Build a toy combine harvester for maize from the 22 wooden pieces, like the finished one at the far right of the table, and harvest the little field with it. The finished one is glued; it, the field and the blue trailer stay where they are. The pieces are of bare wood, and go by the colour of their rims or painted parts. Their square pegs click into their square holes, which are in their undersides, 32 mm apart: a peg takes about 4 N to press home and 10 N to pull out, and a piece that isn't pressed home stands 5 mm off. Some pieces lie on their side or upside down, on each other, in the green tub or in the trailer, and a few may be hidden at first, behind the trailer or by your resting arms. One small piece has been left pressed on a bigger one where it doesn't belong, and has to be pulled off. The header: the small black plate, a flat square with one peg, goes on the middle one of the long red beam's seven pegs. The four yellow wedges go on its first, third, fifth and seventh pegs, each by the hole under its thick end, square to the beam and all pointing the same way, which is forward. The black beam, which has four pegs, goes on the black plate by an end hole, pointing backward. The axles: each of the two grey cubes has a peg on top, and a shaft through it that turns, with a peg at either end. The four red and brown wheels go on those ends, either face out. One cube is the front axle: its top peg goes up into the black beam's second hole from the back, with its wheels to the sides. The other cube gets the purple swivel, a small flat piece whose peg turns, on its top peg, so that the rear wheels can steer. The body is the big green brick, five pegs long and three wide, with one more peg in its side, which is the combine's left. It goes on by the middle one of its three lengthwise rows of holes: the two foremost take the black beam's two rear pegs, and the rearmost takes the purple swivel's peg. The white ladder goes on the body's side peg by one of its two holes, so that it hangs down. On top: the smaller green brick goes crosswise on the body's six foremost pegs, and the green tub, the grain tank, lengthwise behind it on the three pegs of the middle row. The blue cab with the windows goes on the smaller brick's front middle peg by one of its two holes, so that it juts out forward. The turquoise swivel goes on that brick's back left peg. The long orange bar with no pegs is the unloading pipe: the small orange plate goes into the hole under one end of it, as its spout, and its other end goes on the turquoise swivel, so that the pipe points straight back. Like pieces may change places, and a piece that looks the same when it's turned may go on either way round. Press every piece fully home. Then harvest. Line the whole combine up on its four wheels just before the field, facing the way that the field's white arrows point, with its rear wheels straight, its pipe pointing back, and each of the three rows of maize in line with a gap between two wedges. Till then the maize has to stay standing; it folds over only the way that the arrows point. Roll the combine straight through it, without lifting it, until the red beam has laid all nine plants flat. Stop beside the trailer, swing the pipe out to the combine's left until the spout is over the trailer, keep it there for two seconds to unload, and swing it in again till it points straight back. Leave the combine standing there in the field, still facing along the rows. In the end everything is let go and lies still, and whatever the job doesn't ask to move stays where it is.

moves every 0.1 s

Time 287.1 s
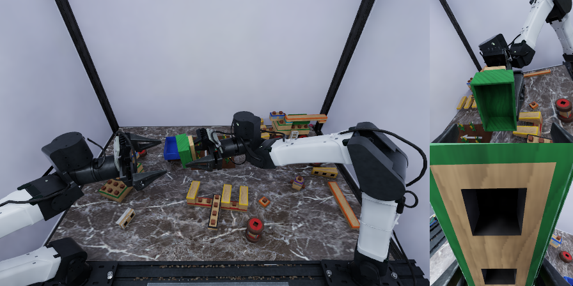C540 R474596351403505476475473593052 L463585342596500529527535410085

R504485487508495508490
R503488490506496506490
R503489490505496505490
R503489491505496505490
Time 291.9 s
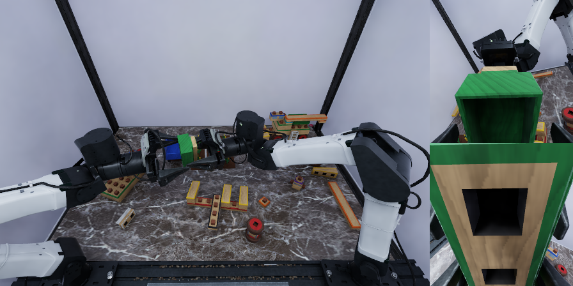C540 R475593347404500471473466590052 L477586345596501528525536410085

L500496501
hold
L500503500
L500503500
L500503500
L500503500
L500503500
L500503500
L500503500
L500503500
L500503500
L500503500
L500502500
L500502500
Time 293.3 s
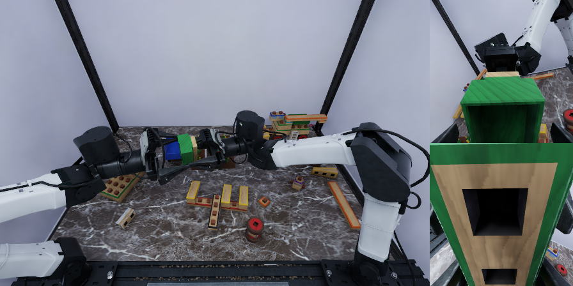C540 R475593347404500471473466590052 L477585345596500528526536410085

L500502500
hold
hold
hold
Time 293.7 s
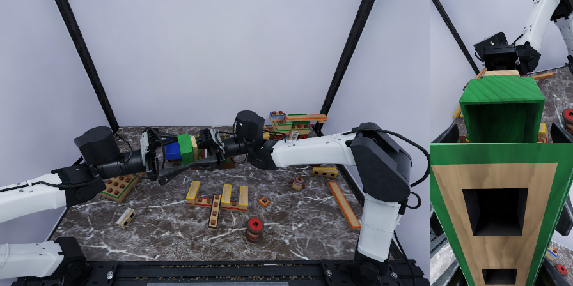C540 R475593347404500471473466590052 L477585345596501528525536410085

L500501500500500500460
L500500500500500500460
L500501500500500500460
L500501500500500500460
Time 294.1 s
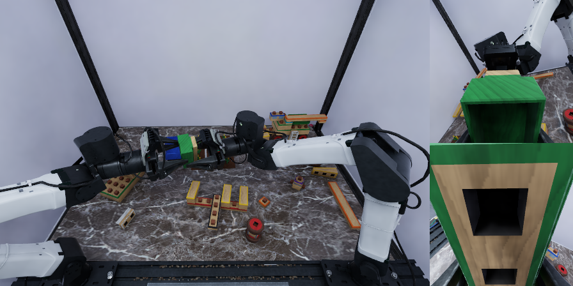C540 R475593347404500471473466590052 L477585345596501528526536410052

L500501500500500500460
L500501500500500500460
hold
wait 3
R499499500500500500514
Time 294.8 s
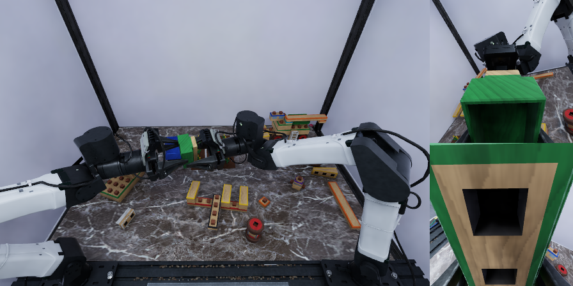C540 R475593347404500471473466590052 L477585345596501528526536410051

R500499500500500500513
R500499500500500500512
hold
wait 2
R515500505
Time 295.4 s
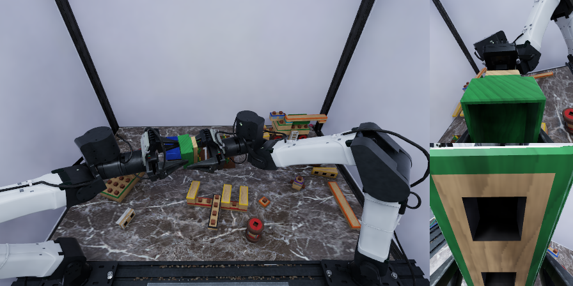C540 R475593347404500471473466590063 L477585346596501528526536410051

R531500510
R544500524494508495500
R552495537489515492500
R549488542484523488500 L495503516496494504490
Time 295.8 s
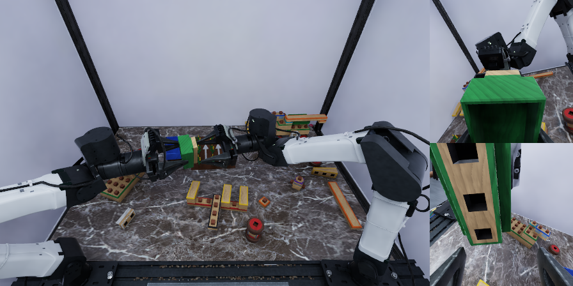C540 R486594357402503481480471594063 L477586346596501528525536410051

R545492542479527485500 L491508532492489508490
R544506541474531481500 L482517552485482515490
R546517541471533479500 L475520566481476519490
R553523539469536477500 L465527565478474521490
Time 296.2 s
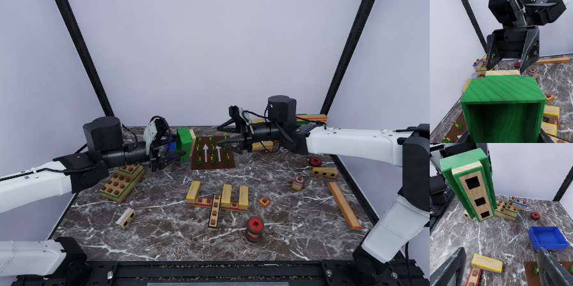C540 R498591368401513503501486599063 L474590358590514540535529411051

R559523535470537477500 L458538559475474522490
R567520526471537478500 L450546549473474523490
R572516520473537478500 L445548543472475523490
R578514510474537478500 L438545534471475523490
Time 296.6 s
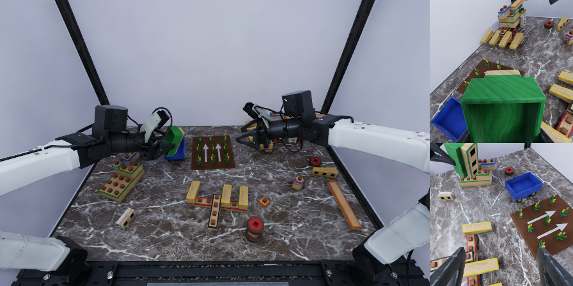C540 R518598378415541533540509591063 L458603378567547557557517419051

R582514502475537478500 L434543528471476522490
R585516490476536478500 L429540517470476522490
R587517482476535478500 L426539508468477522490
R586517473477533478500 L423536496466478521490
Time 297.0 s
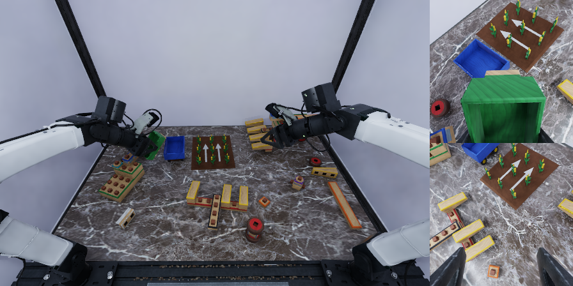C540 R542601377440564547570515570063 L437616387540574554574509433051

R585517467478532478500 L421533488465478520490
R582522460479530479500 L420528476463479520490
R579527456480529479500 L421524466462480519490
R569531456482525481500 L423518456460482517490
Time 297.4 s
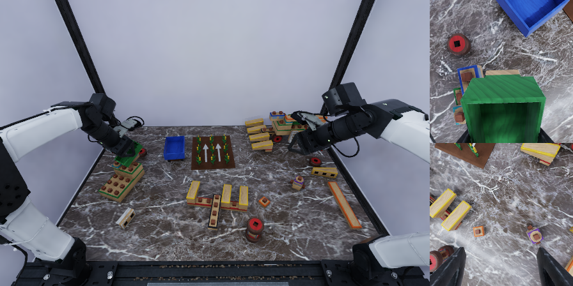C540 R564605368466581548588510546063 L412624386514593533587504450051

R561538457483522482500 L424514448458482516490
R548537463485517485500 L444523451464487511490
R538530470488514488500 L464533458472492508490
R525519480492510492500 L485535467482498504490
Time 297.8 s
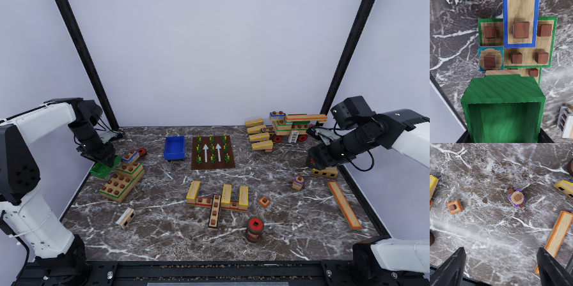C540 R576613359484589542595502532063 L394632377500600506593502464051

R516511487494507495500 L495534476488500502490
R511508491496505497500 L500524487493501501490
R508507493496504498500 L504516495496501501490
R507506493497504498500 L506511497
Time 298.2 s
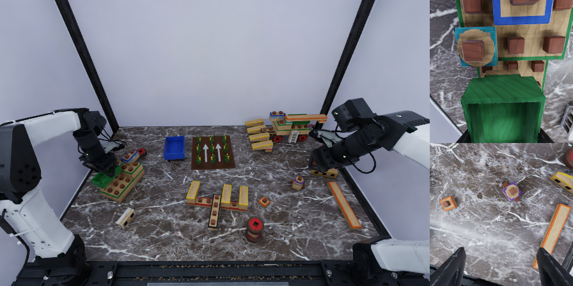C540 R578614358486590542596501530063 L394639374500600500593500464051

R507506493497503498500 L507509495497500500490
R506506494497503498500 L507507493496500500490
R504503495498502499500 L505505492496499500490
R502501498 L503503491495499500490
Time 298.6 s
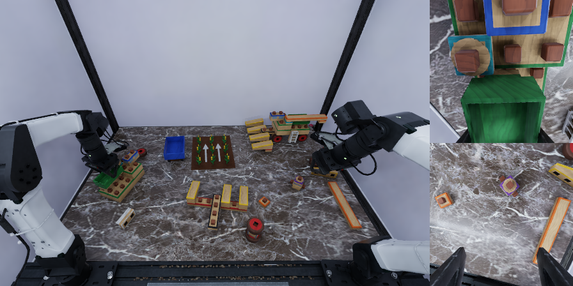C540 R580615357489591539596500527063 L395641375499600502593501463051

L503502491495499500490
L503502490495499500490
L503502490495499500490
L502502491495499500490
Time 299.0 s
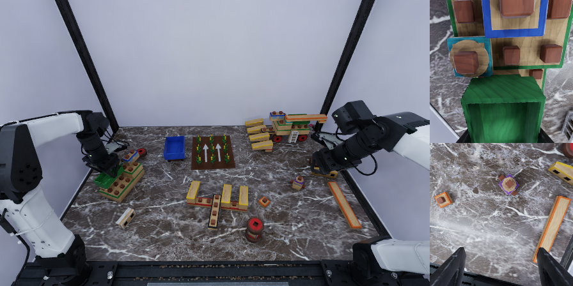C540 R580615356489591539596500526063 L396641375499600501593501463051

L501502492496499500490
L500501493496500500490
L500500495
L500500497
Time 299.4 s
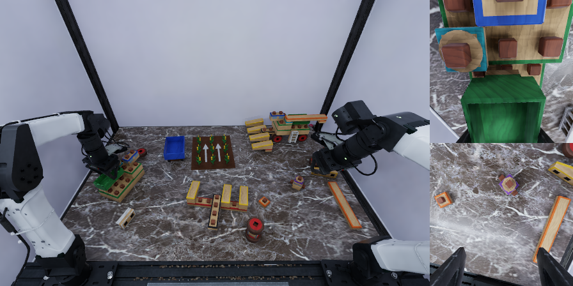C540 R580615356489591539596500526063 L396642373499600498593500464051

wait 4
L501501502
L502502503
L503504504
L504505505500500500490
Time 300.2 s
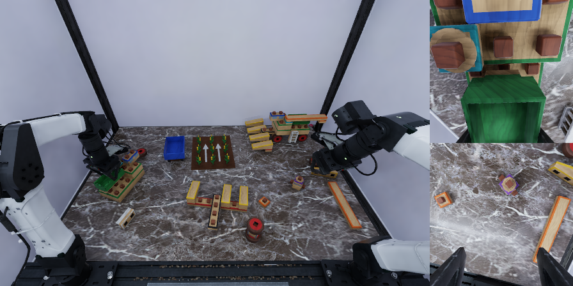C540 R580615356489591539596500526063 L396643372499600496593499463051

L504505507
L504505508
L502502508
L501499509
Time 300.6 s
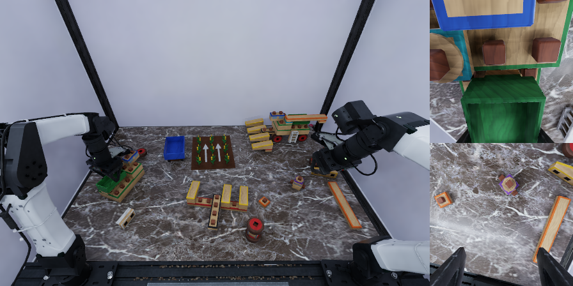C540 R580615356489591539596500526063 L398644372499600494593498462051

L500498508503499500490
L500498508503499500490
L500498508503499500490
L500498508503499500490
L500497508503499500490
L500497508
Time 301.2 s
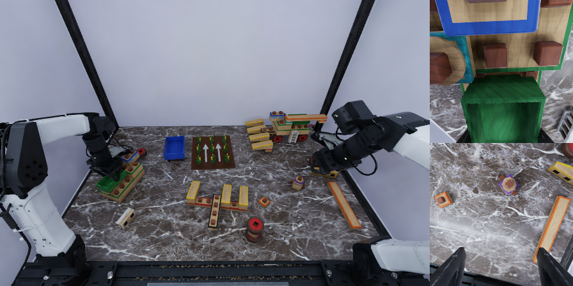C540 R580615356489591539596500526063 L398645373499600494593498463051

L500497506
L500498504
hold
hold
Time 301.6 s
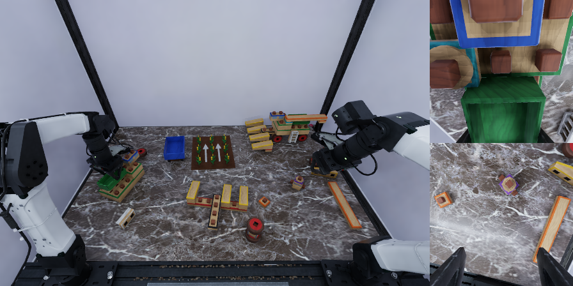C540 R580615356489591539596500526063 L397644374499600496593499464051

hold
L500501500
L500503500
L500503500
L500503499
L500503499
L500503499
L500503499
L500502499
L500502499
L500502499
L500502498
L500502499
L500502499
L500502499
L500502498
L500502499
L500501499
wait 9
L500502499
L500504499
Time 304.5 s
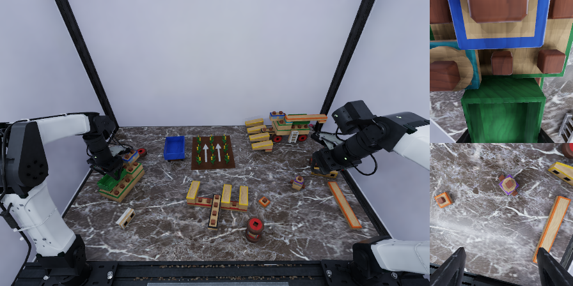C540 R580615356489591539596500526063 L397645374499600496593499464052

L500504499
L500503499
hold
hold
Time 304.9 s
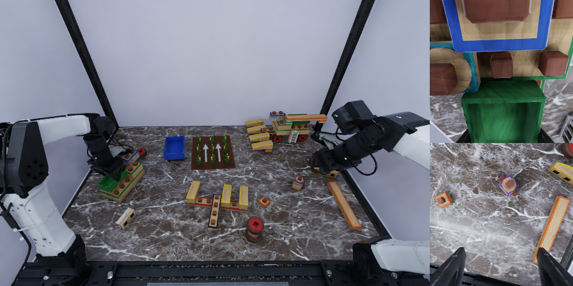C540 R580615356489591539596500526063 L397646374499600496593500464052

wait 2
L500501499
L500502500
L500503500
L500504501
L500509498497500500490
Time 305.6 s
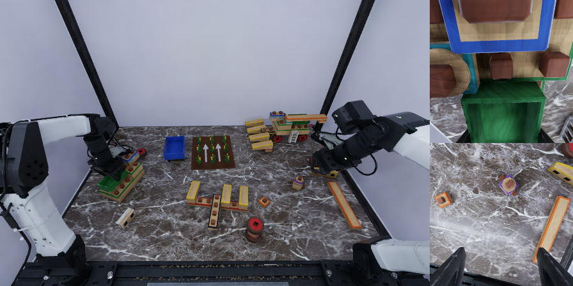C540 R580615356489591539596500526063 L397646374499600496593500464051

L500513494495500500490
L500516491494500500490
L501520489492500500490
L501525485490500500490
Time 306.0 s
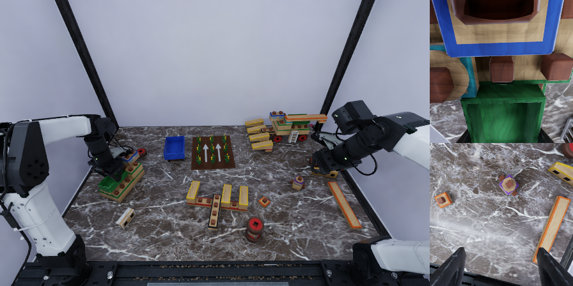C540 R580615356489591539596500526063 L397647374499600496593499464051

L501529482488500500490
L501529482488500500490
L501528482488500500490
L501525483489500500490
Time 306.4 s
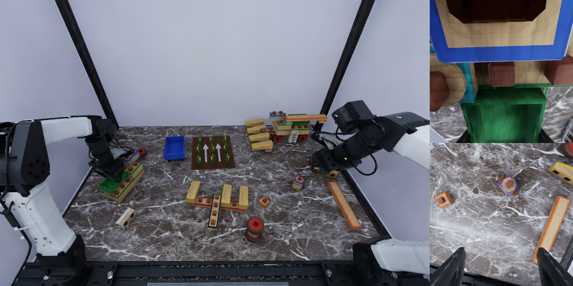C540 R580615356489591539596500526063 L397648374498600495593500464052

L501524483489500499490
L501524483489500499490
L501524483489500499490
L501517488492500499490
L501509493495500500490
L500501497498500500490
L500493502501500500490
L500493501
L500494501
L500494501
L500494501
L500494501
L500494501
L500494501
L500494501
L500494501
L500494501
L500494502
L500495503
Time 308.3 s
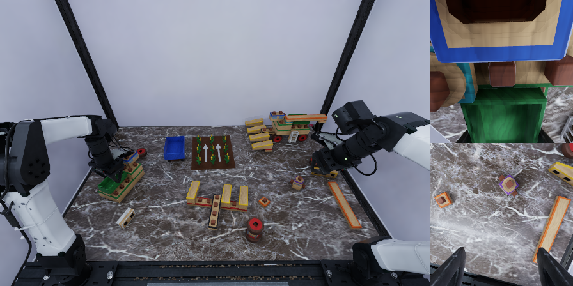C540 R580615356489591539596500526063 L397647373498600493593499464052

L500496504
L501497506
L501497507503500500490
L500498507503500500490
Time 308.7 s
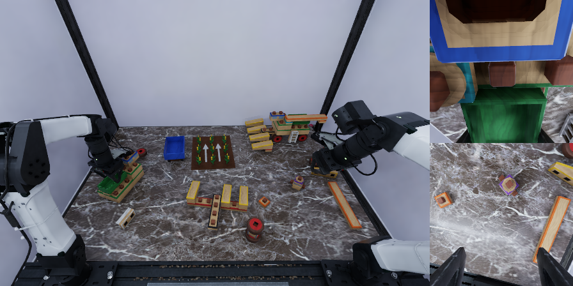C540 R580615356489591539596500526063 L397647373498600493593499464052

L500498506
L500500504
L500500502
hold
R507486507499504502500 L500503501501500500514
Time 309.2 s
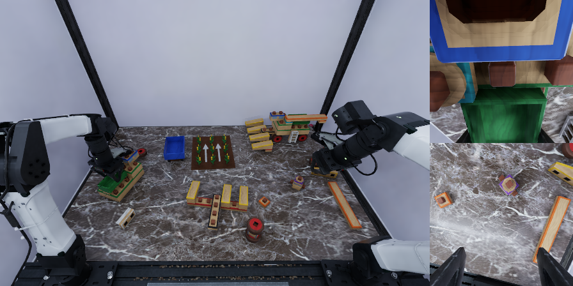C540 R580615356489591539597500526063 L397647374498600494593499464052

R515472514498509503500 L500506501501500500513
R527452521498515506500 L500506501501500500512
R533443522497518508500 L500506497
R529446510495510508500 L501486495
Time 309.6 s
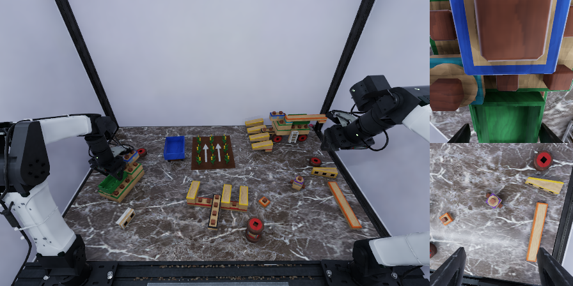C540 R588603365491590543599504512063 L397647376498600498593501464063

R520452499494501508500 L501467494497500500500
R491472480496482504500 L503443496499500500500
R468491468498467500500 L505429493499500499500
R453509459499456497500 L510427481499499499500
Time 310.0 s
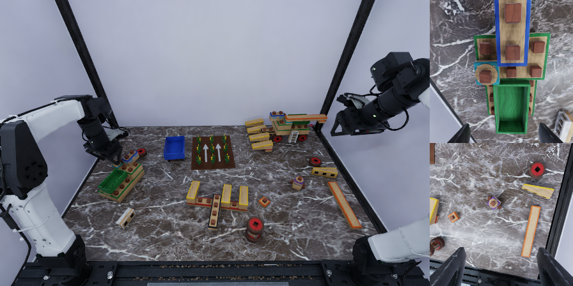C540 R590591366484589542598508520063 L398627382498600509593505463063

R448513457501452495500 L514430472499498499500
R453514457504452495500 L526449453505496497500
R456515460506452495500 L536464441511494494500
R460524467508452496500 L538492434515493491500
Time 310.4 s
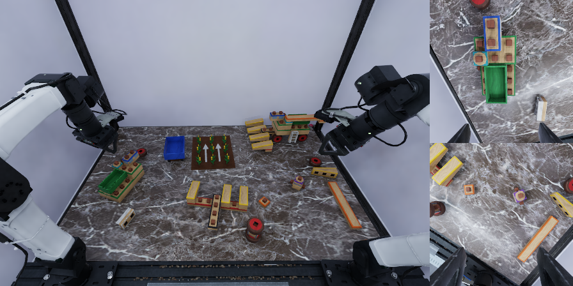C540 R577594356472589535582503557063 L405608374500598520593507464063

R462529476511452498500 L536513441518491487500
R472544499511460502500 L525531466514491488500
R481554520512468506500 L519539488509492489500
R492563533513476510500 L512530506504493493500
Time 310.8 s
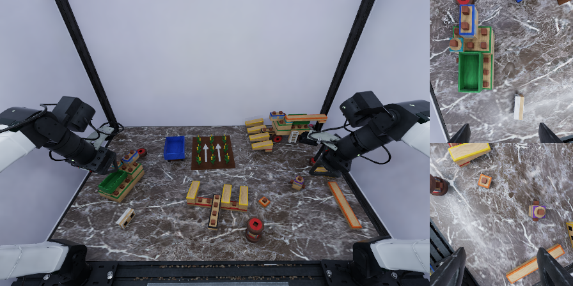C540 R570610352460587527553498585063 L414610355509591540595503470063

R500564538515481512500 L508524511500495496500
R505564533518483514500 L506515510499497497500
R508562528521484514500 L504515506497498499500
R519557524519490516500 L503516503496499499500
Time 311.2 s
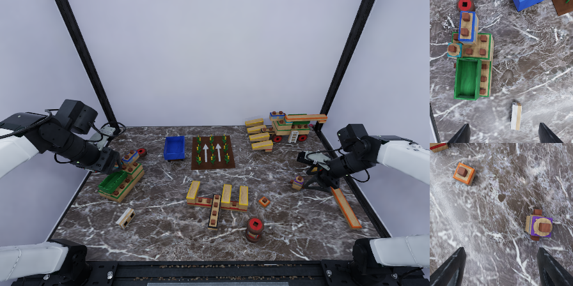C540 R575636359449581527546499589063 L415611357511590543596502472063

R527548525517494517500 L502517502495499500500
R534535527512500518500 L502516501495500500500
R536526525508503517500 L501512500496500500500
R517516519507502514500 L501506500
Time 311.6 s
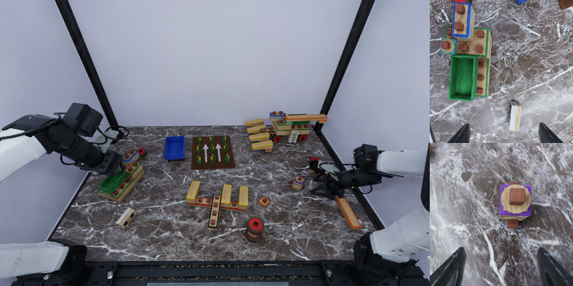C540 R589651365441572535553502585063 L416615358511591539596501473063

R499510515507500511500
R489500511507497507500
R487497505505497506500
R489498498501498506500
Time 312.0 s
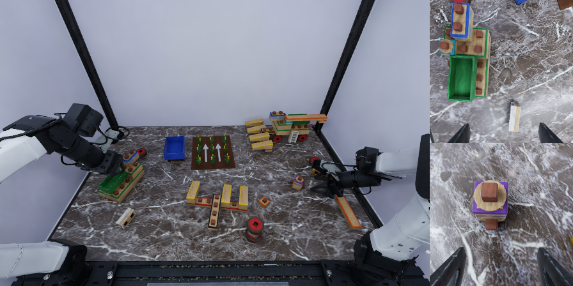C540 R591653370439568541553497585063 L416615358511591539596500473063

R489499495499498506500
R489500493498498506500
R489500492497498506500
R490500493498498505500
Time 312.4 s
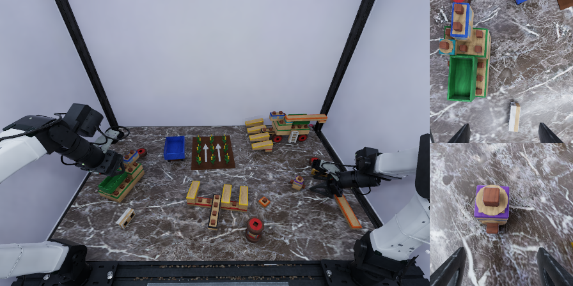C540 R589653370437566540552497586063 L416615358511591539596500473063

R492500494498499504500
R495500496498500502500
R498500497
hold
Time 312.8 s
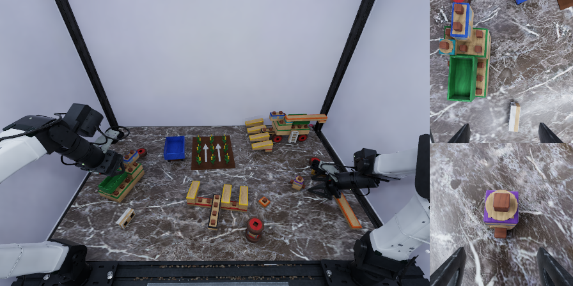C540 R588653369435565539551499586063 L416615358511591539596500473063

hold
hold
R498502501
R494505502500501500500
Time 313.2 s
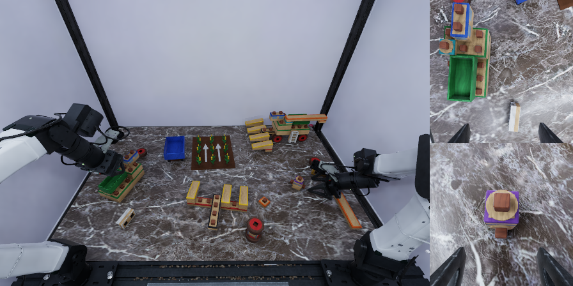C540 R587653369434565539551501586063 L416615358511591539596500473063

R491508504
R490510507500502500500
R493510512
R494511513502502499500
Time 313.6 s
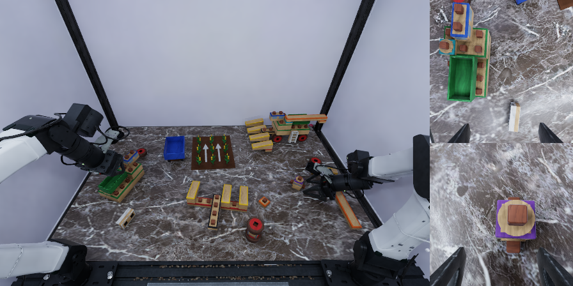C540 R583655368433564537551504586063 L416615358511591539596500473063

R496511513503502498500
R496511513503502498500
R496510513503502497500
R496511514503502497500
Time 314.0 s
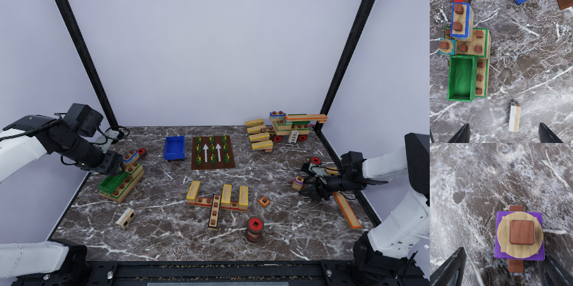C540 R580658370432563537551505586063 L416615358511591539596500473063

R497511515503502496500
R499512515503502496500
R502509514503502496500
R504506512503502496500
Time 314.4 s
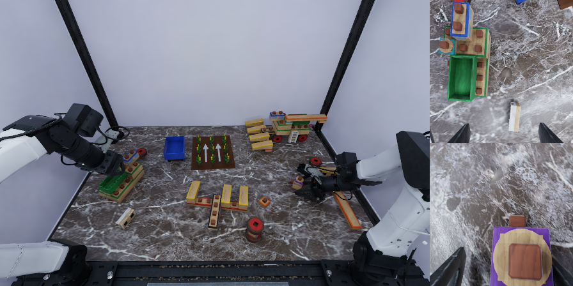C540 R577661372431563536551506586063 L416615358511591539596500473063

R506503510503502495500
R506502509504502495500
R505502508503501495500
R505502508503501496500
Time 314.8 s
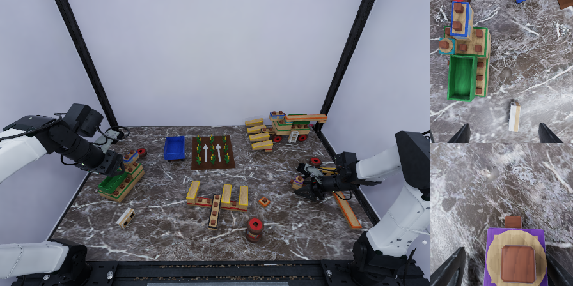C540 R578661372432564537552505586063 L416615358511591539596500473063

R504502506503501496500
R504501506502501497500
R503501504
hold
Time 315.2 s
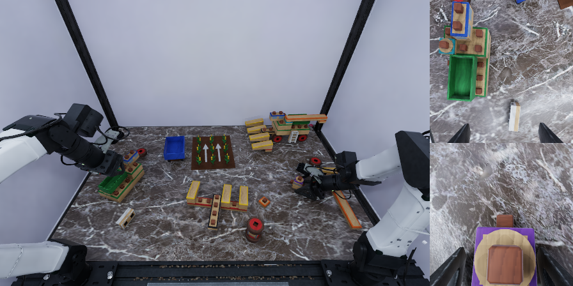C540 R579661374435565539553501585063 L416615358511591539596500473063

hold
hold
hold
R500500500500500500460
